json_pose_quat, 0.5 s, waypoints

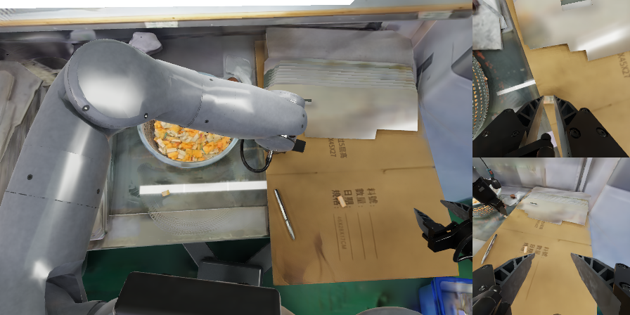R 254 -407 170, 66 26 -71, 38 -93 1, 59. L 397 -83 41, 18 -3 -98, -16 -99 0, 16. Camera 95 -22 824, 33 4 -94, 11 -99 0
{"right": {"position": [0.254, -0.407, 0.170], "rotation": [0.071, -0.907, -0.178, -0.376], "gripper": 0.059}, "left": {"position": [0.397, -0.083, 0.041], "rotation": [0.007, 0.993, -0.080, 0.089], "gripper": 0.016}}

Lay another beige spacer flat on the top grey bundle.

{"right": {"position": [0.255, -0.407, 0.170], "rotation": [0.070, -0.907, -0.177, -0.375], "gripper": 0.060}, "left": {"position": [0.347, -0.031, 0.071], "rotation": [0.007, 0.992, -0.087, 0.086], "gripper": 0.001}}
